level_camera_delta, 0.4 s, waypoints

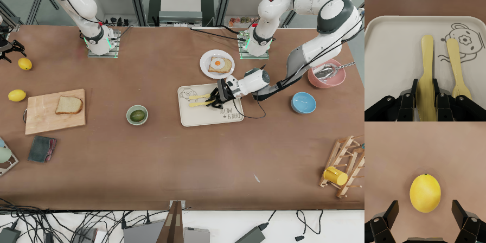R -997 953 733, 5 99 -9, -87 0 -50, 88. L 168 1010 466, -71 70 -8, -12 -1 99, 25. Camera 1035, 1 95 33, 100 -1 0

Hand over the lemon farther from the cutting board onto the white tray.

R501542501500500500501 L503495500500500500519
